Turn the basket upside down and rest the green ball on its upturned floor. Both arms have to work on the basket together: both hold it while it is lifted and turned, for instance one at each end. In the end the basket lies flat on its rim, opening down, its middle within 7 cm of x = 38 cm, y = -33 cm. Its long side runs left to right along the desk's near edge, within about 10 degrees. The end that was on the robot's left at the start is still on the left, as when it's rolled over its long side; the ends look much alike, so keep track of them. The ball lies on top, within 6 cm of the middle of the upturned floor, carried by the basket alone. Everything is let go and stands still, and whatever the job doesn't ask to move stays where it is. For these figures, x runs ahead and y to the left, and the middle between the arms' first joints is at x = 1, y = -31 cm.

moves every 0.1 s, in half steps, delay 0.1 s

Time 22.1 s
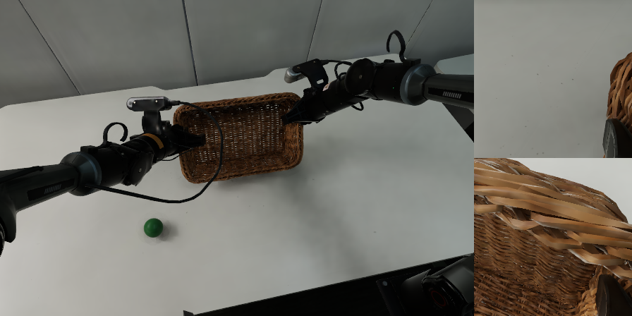C558 R538631360462585537583514553014 L473631348523560576597482485012

R509480520502490478508 L502494523536496525490
R508494512498488475500 L496504520536492527490
R506510501500490480500 L497514516534496526490
R506510501504492489500 L498520512528498523490
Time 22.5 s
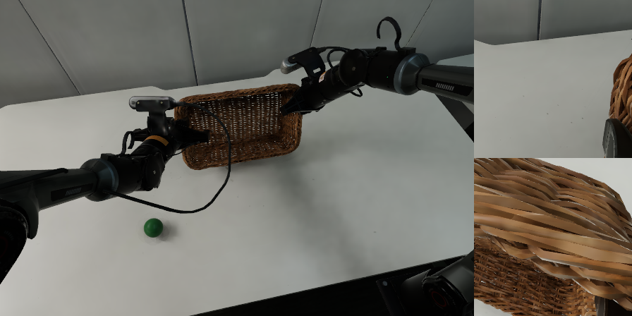C558 R539629366469586540583504555015 L473628353515545588599491488012

R502508502509494494500 L499522508525500521490
R500504500507494495500 L499520504517502519490
R500506498510496500490 L499520504519502520490
R502508498516498503490 L501520504520504522490
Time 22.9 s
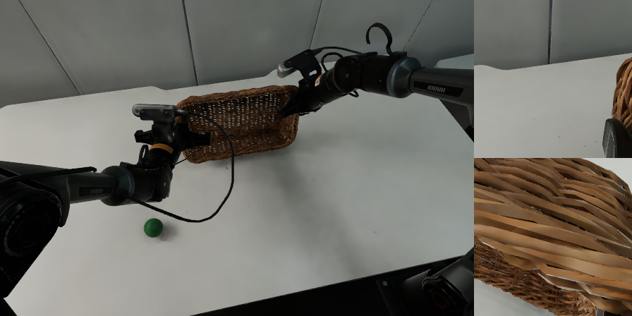C558 R538631368471585545582498557016 L472629355510533594599496491012

R502510498520498504490 L501520504524504523490
R503502496514496501490 L502514500519506520490
R503494494506496499490 L502508498511506518490
R505490493 L505506497505504517490
